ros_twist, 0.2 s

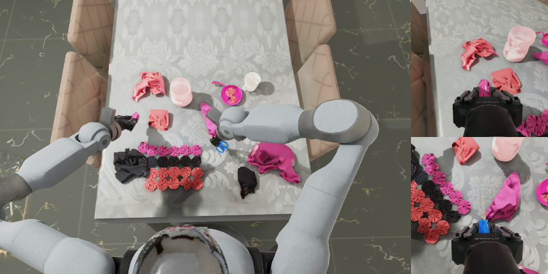R 459 -72 86, 15 18 -97, 75 -67 -1, 23. L 570 268 88, 58 -22 -78, -35 -94 1, 25. Camera 56 -40 1236, 34 1 -94, -2 -100 -1

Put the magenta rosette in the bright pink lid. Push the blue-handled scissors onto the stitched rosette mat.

right_twist: {linear: {x: -0.058, y: 0.110, z: 0.003}, angular: {x: -0.03, y: -0.01, z: -0.40}}
right_gripper: {position: 0.017}
left_twist: {linear: {x: 0.004, y: -0.030, z: 0.001}, angular: {x: 0.01, y: -0.04, z: -0.16}}
left_gripper: {position: 0.018}
